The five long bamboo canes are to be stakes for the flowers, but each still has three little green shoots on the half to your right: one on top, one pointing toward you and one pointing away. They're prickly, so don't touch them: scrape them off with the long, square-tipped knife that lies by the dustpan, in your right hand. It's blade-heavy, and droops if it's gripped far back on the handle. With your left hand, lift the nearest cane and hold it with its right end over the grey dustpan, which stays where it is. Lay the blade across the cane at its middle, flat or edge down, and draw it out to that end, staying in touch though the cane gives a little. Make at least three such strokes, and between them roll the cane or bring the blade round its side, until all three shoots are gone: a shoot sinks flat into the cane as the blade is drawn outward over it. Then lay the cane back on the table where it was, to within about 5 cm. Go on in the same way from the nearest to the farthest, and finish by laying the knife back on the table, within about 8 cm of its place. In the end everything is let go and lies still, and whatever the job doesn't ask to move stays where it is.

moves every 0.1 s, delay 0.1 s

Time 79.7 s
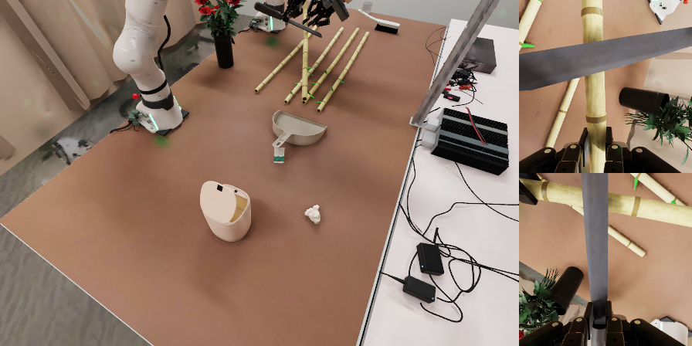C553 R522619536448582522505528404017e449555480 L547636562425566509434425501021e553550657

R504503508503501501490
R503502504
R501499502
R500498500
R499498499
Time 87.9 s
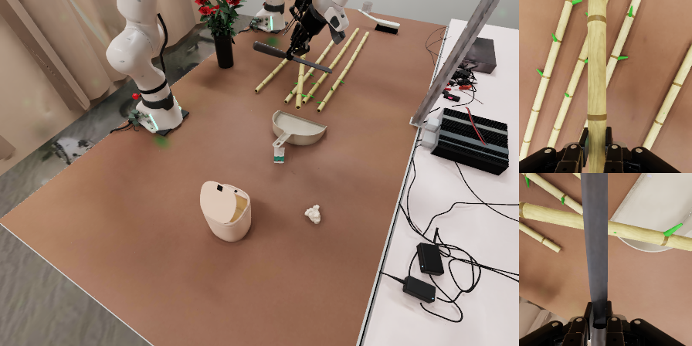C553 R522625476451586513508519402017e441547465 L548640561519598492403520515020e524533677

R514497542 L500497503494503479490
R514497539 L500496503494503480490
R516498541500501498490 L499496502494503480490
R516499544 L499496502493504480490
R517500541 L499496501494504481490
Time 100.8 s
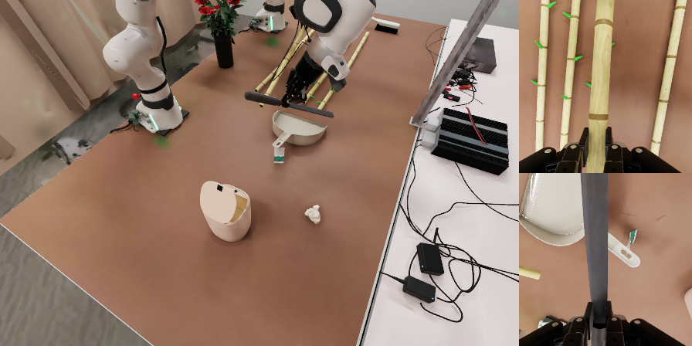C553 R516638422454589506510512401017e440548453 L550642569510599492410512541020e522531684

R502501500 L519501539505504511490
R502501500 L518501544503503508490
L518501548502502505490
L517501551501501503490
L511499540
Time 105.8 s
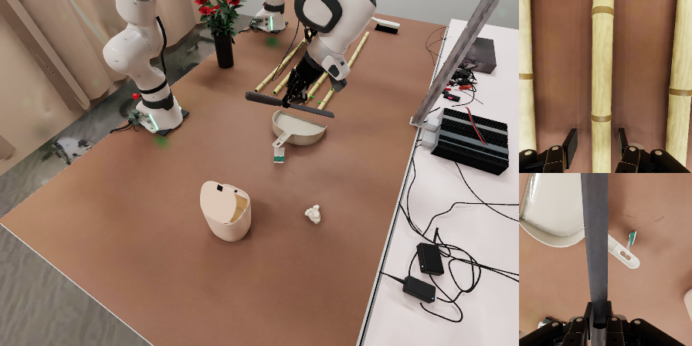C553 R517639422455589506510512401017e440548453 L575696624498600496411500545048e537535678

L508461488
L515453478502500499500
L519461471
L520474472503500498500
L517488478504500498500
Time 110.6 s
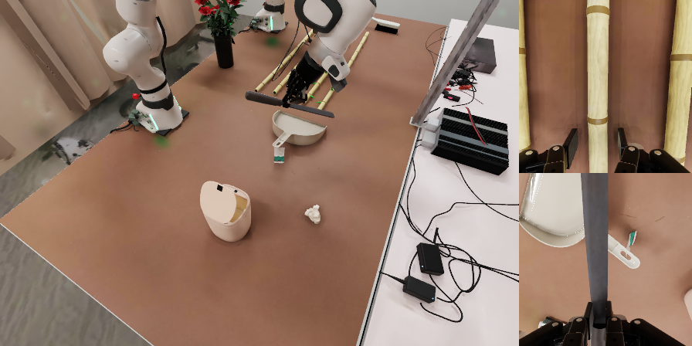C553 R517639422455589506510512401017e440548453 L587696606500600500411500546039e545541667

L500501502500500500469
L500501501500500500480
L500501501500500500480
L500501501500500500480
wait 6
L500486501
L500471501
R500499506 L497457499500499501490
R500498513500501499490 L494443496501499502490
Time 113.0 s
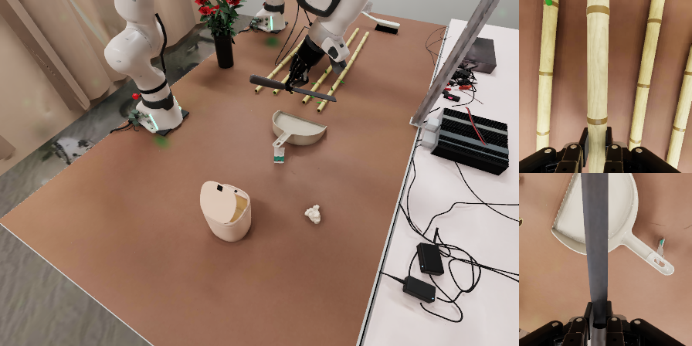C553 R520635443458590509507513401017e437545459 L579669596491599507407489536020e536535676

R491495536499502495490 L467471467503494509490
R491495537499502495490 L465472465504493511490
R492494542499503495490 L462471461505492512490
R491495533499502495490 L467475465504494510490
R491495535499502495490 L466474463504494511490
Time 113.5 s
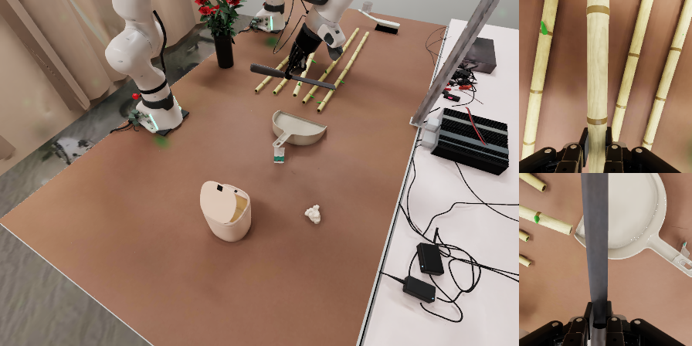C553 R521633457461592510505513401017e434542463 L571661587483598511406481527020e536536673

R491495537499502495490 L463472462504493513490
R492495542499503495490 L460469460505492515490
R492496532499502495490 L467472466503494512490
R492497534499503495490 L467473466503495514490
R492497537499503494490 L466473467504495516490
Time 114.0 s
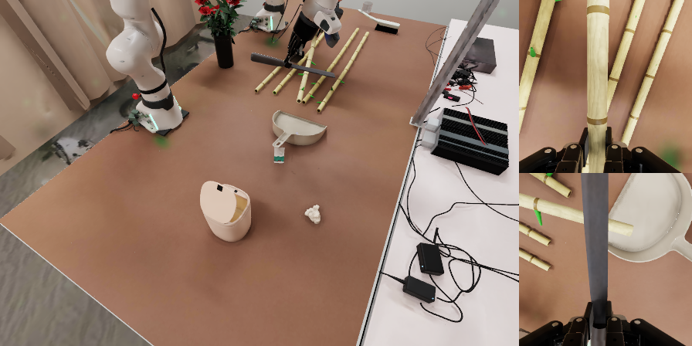C553 R521631471464593511504513401017e430540466 L563655578472595514406470516020e539539667

R492497542499504493490 L463470466505494518490
R492497547498504492490 L465471466504494519490
R491498548498504492490 L467472468504495520490
R490498548498504492490 L470474471504496521490
R490500546498504491490 L474475476503497522490
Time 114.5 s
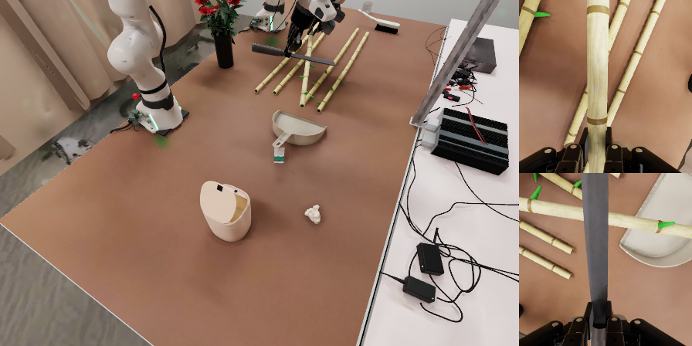C553 R522630489471595512500513401017e427538470 L555651570455587517412453506020e544544660

R491502545498504491490 L477476479502497522490
R491503544498504491490 L480477481502497523490
R491505544498505490490 L481476483501498523490
R492506544498505489490 L481476484501498523490
R491506544498505489490 L482476484500498523490
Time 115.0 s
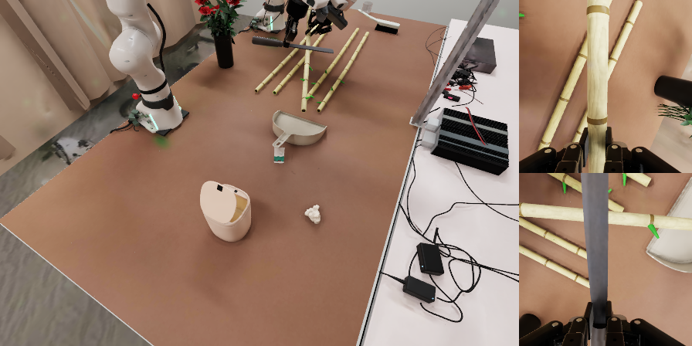C553 R522631507480597512497512401017e423536474 L553649567436575519424436497020e551551654

R491507543497505489490 L482475484499499523490
R491507543497505488490 L482474484499499524490
R492507542497505488490 L483473485499499524490
R492507540497505488490 L484473485498499523490
R492507538496505488490 L485473485498499523490
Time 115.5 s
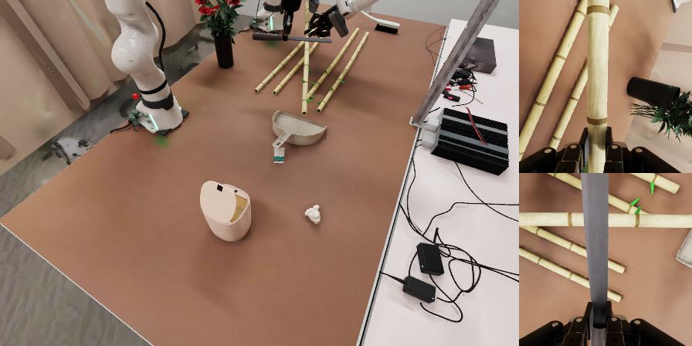C553 R522634527491599512492512401017e420535478 L550649566421558518440421491020e558559650

R494507536495504487490 L485472485498499522490
R494505521495503489490 L486472486497500518490
R496507518496502491490 L487472486497500515490
R498508514496502492490 L488471487497501513490
R500510513496501492490 L488469488497501512490
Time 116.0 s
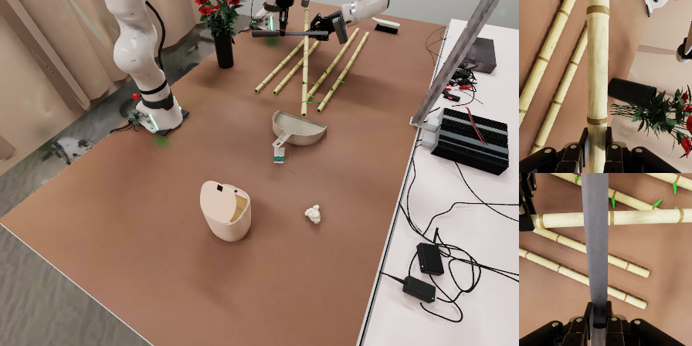C553 R521636541499599511488511401017e419535481 L549649565413546517452413488020e563566648

R501511513496501492490 L488469489497501511490
R501511513497500493490 L489470489496500510490
R501509508497500494490 L489471490496500510490
R502509505497500495490 L490472490496500509490
R502509503497499495490 L490472491496501508490
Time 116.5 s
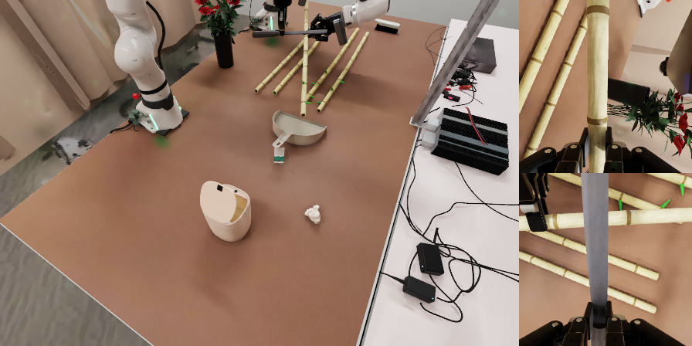C553 R521638546503599510486510401017e420536482 L548647564410541516457411488020e564568647

R503509503498499495490 L492477492497501506490
R503509505498499496490 L495485495498501504490
R503509505498499496490 L498494497
R503509505498499496490
R504506504498499496490 L500502500
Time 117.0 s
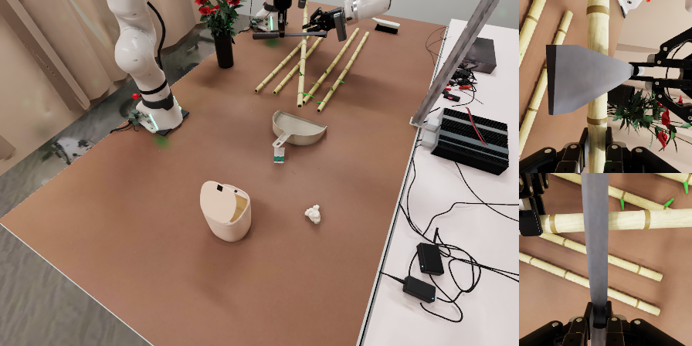C553 R521641548503599510486510402017e421536483 L546641562408537516461408491020e565568647

R504503502498499496490
R504501501498499495490
R504499501498499495490
R503499501498499495490
R501500500498499497490
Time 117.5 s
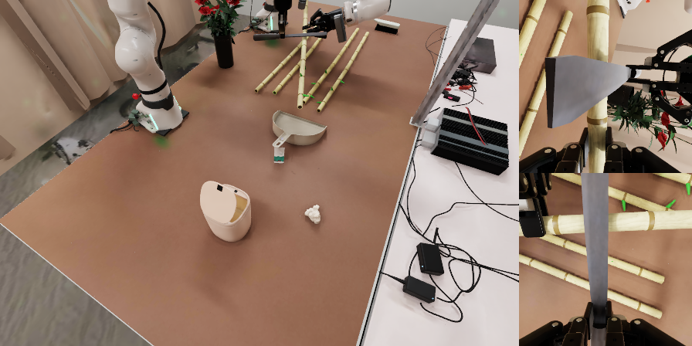C553 R522642549505599509486510401017e422537483 L546642561408536516462408491020e565569647

hold
R499502497
R499502497
R499501497
R499501497
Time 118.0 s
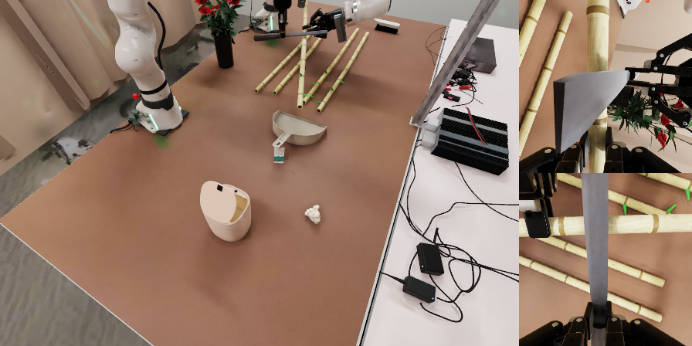C553 R522642549507599508487509401017e422537483 L546642561408536516462408491020e565569647

R499500497
R499499498
R499498499
R499498500
R499498500
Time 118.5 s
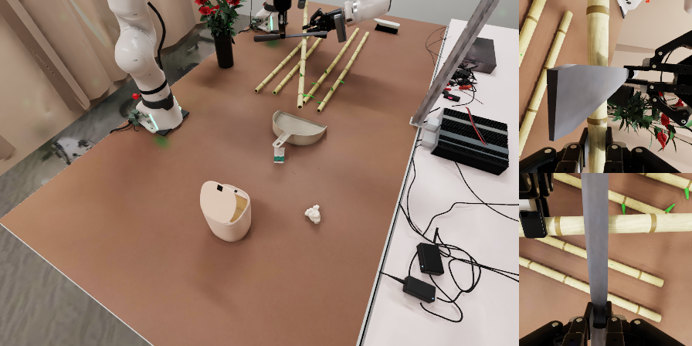C553 R522643548507599508487509401017e422537483 L546641561408536516462408491020e565569647

R500503495
R500508490500499500490
R498510476
R496510463498498500490
R493509453497498501490
R490508447496499501490
R491506457497499501490
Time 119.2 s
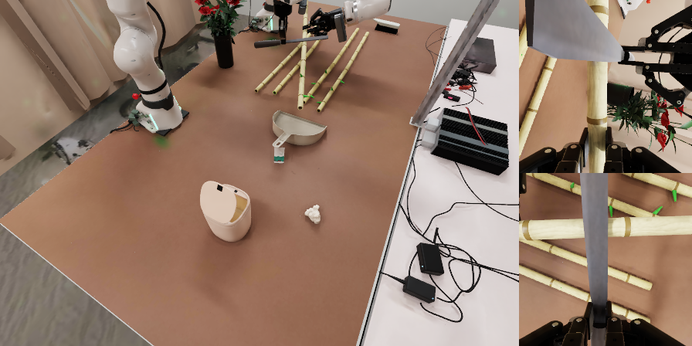C553 R522646537507600505486506401017e420536481 L546641561408537516462408490020e565569647

R490505458497498501490
R490505458498498500490
R491504465
R491504461498498500490
R490504458498498501490
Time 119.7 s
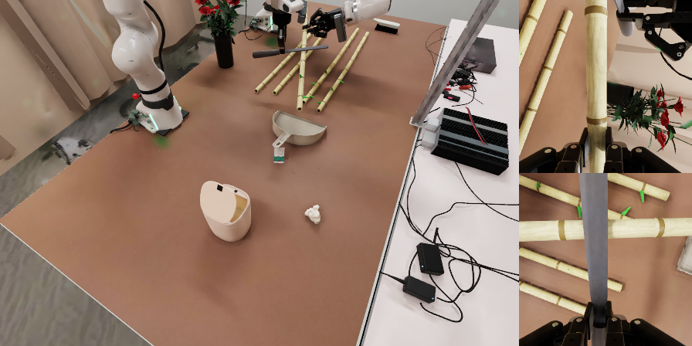C553 R520649522506600502486502401017e416534479 L546641562408536516462408490020e565568647

R491503465
R492503462498498500490
R492504460
R492503466499498500490
R492504462
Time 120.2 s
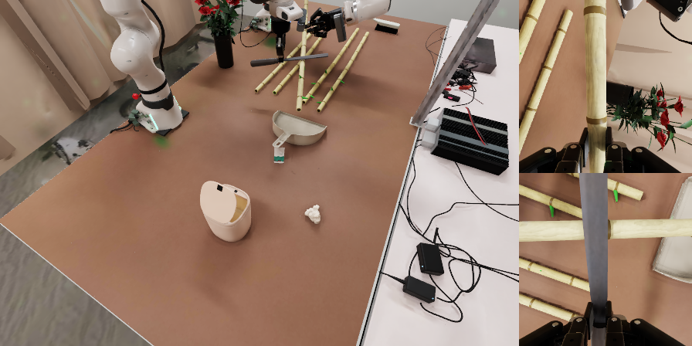C553 R518651508505600499485500401017e412533477 L546641562408536516462408490020e565568647

R491504459499498500490
R492503465
R492504462
R492504460
R493503467
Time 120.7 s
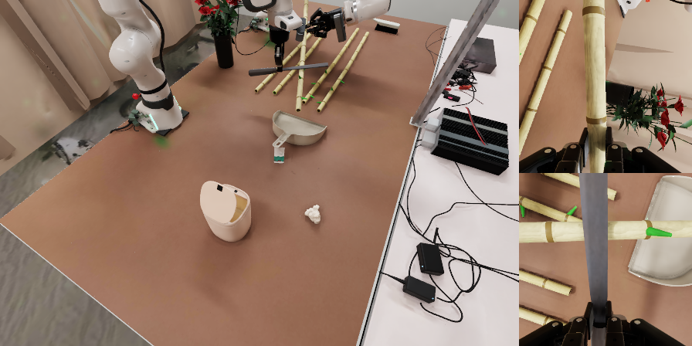C553 R517653494505600497485498401017e410532475 L546641562408536516462408491021e565568647

R492504464
R492504462
R493503468
R493504465
R492505463
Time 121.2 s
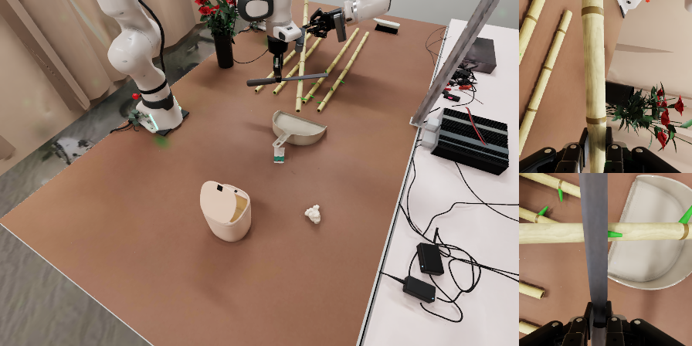C553 R515656480505600497485498401017e408531473 L546641562408536516462408491020e565568647

R493504469
R493505466
R493506463
R494505470
R494507467
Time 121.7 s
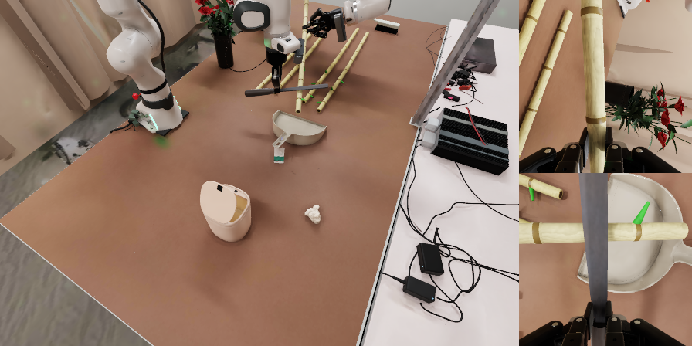C553 R513659466505600497485497401017e408531471 L546641562408536516462408491021e565568647

R494509465
R496508471
R496510467
R497513465
R499512471
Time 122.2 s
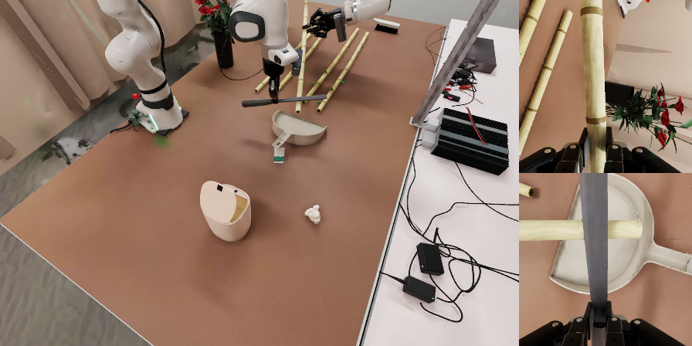C553 R511661454506600496485497401017e408531469 L546641562408537516462408491021e565568647

R499515467
R500517464
R500515468
R500516464
R500515461
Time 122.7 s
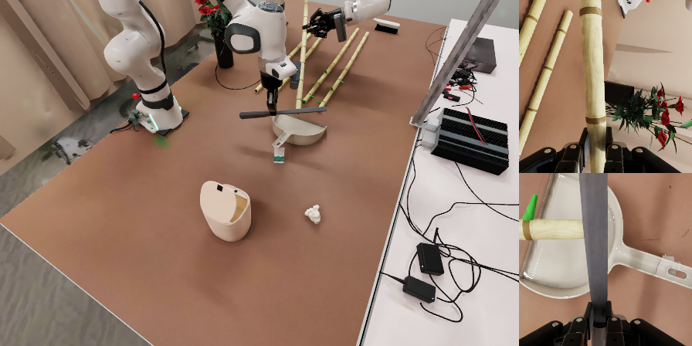C553 R509666440506600496485497401017e411532466 L546641562408537516462408491021e565568647

R501514462
R504496469503498502490 L500500500499500498490
R508477478504497504490 L500499500
R510467487504496505490 L501499500499500497490
R512457495505496505490 L501500500499500496490
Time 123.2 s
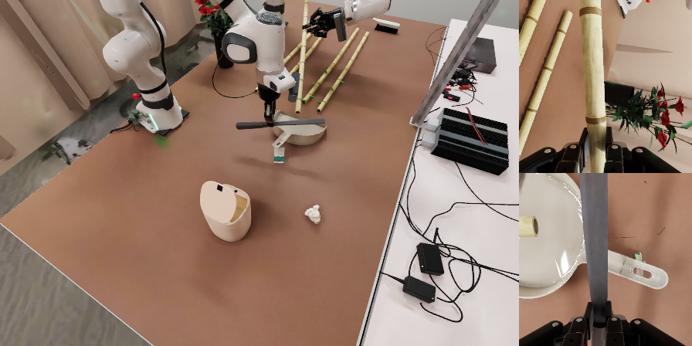C553 R507665428503600497487497401017e412533463 L546641561409537516461408491021e564567647

R510451500506496505490 L501500501499500495490
R507447503506496505490 L501501502498500494490
R506457504506496504490 L501502503499501495490
R506457505507496504490 L501501503498501494490
R505456506507496505490 L501501503498501493490
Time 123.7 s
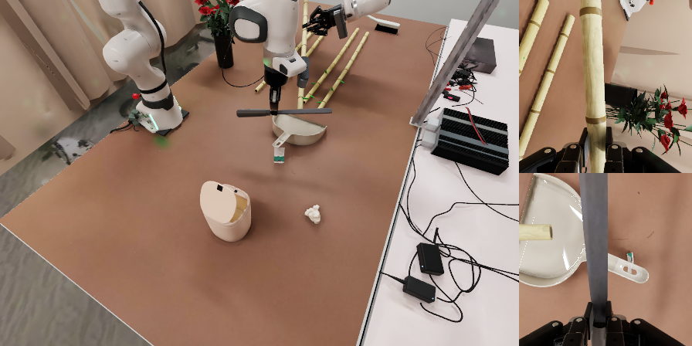C553 R509649427497600499489499401017e410532464 L546639561410542515457410493021e563565648

R506452507508496505490 L501501503498501492490
R507460506507496504490 L501501503498501493490
R508459511508496504490 L501500504498501493490
R508458515508495505490 L501501503498501492490
R509453520509495506490 L501501503498500491490
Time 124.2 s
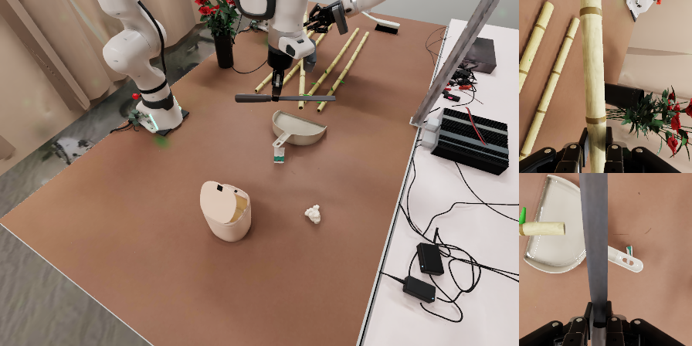C553 R509634428490599502492502400017e408532465 L546638561414549514450413495021e560560650

R510463518508495504490 L501501503498500493490
R513471529508495505490 L501500504498501493490
R513480539509495506490 L502500504498501492490
R514483550509494507490 L502501503498501491490
R514489541508496506490 L502501503498501493490
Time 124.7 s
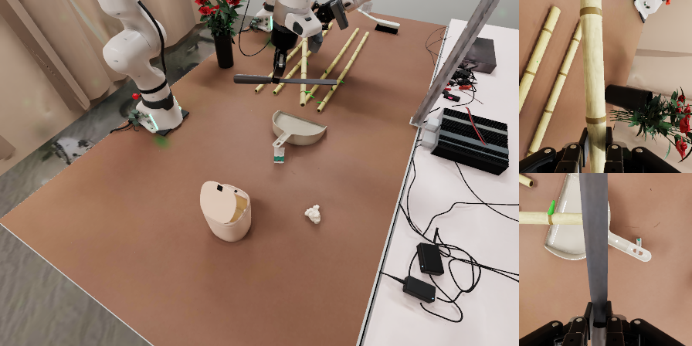C553 R510623436484598506496506400017e409532465 L546637561418556512443418497021e557556652

R516492543508497506490 L501501503498501493490
R515495545508498506490 L502501503498501493490
R515496551508498507490 L502502502498501492490
R514497543507498506490 L502502502498501494490
R514496546508498506490 L502501502499500494490
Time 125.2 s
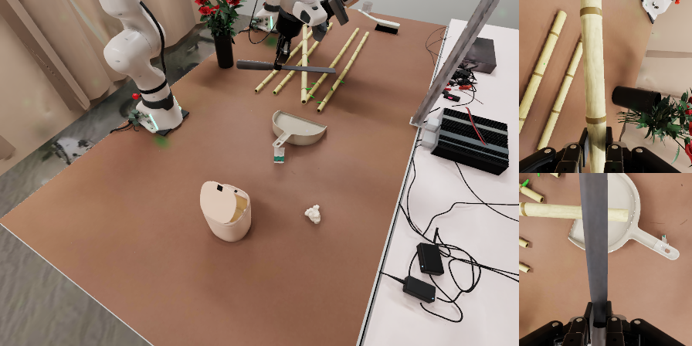C553 R512621451477597509499509400017e413533466 L546636561422562511438422500021e554553655

R514495548508498506490 L502502503499500494490
R514494552508498507490 L503502502499500494490
R513495544507498506490 L502502502499501495490
R513495546508498507490 L502502502499501496490
R513495548508498507490 L502502502499501496490
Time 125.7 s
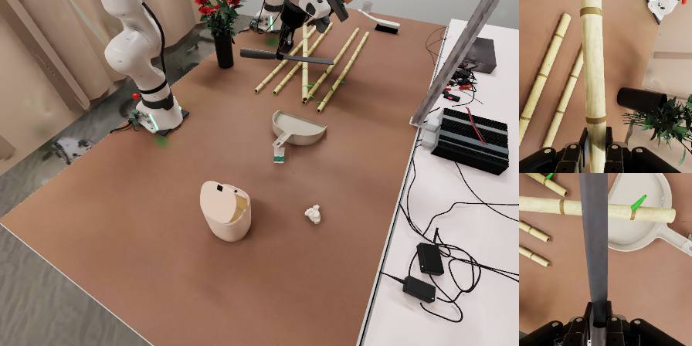C553 R514620465472595512502513401017e417534467 L546635561425565510434425501021e552550656

R513494553509498508490 L503503501500501496490
R513495545508498506490 L503503501500501497490
R513495547507498507490 L502503501
R512495549508498507490 L502503501
R512494554508497508490 L502503500
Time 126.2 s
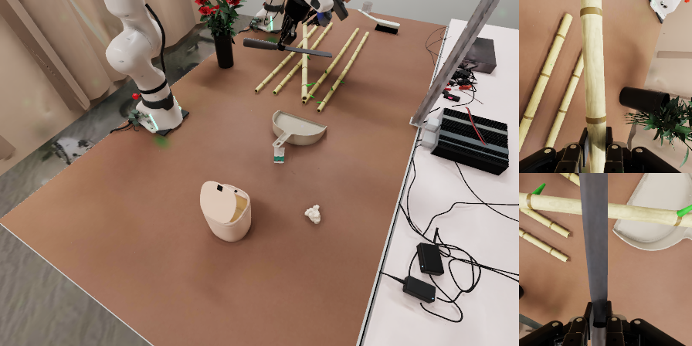C553 R515619479466593515503517401017e422536468 L546636561426567510433426502021e551549657

R511495546508498507490 L501502500
R512495547507498508490
R512494549508498508490
R512493554508497509490
R511494546508498507490
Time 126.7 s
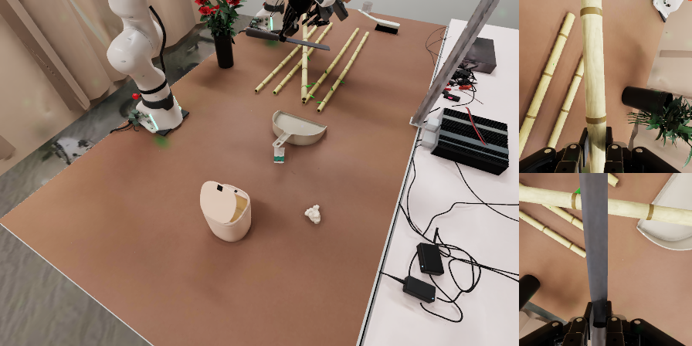C553 R517618493461590517505520402017e428539470 L546636562427568510432427502021e551549657

R511496548507498507490
R510497550507498507490
R509496555507498508490
R508497546507498507490
R507499547506498506490
